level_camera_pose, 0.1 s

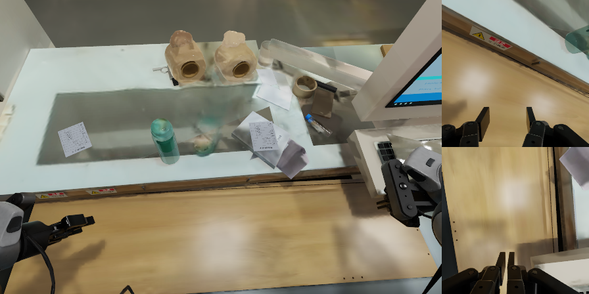R 449 616 189, -5 99 11, 4 -10 99, 8. L -359 682 147, 38 83 42, 79 -52 32, 50. Camera 893, 2 86 51, 100 -3 0
R612654297495599511504490599008 L410671287538583542579448532050

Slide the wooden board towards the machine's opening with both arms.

R624655291498600507500493600008 L411675288542580543575443533046
